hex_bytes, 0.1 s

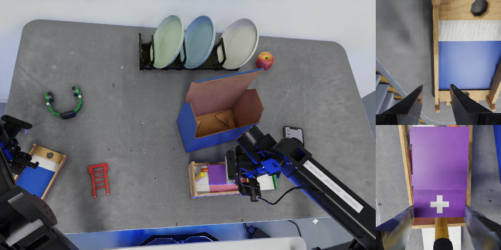R 280 730 140, -8 100 -1, -2 0 100, 56. L -360 794 147, -8 97 -24, 95 0 -33, 31. Camera 860, 16 92 36, 99 -17 0

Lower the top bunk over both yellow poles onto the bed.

800800800800800800D3D7FD804801800800800A62
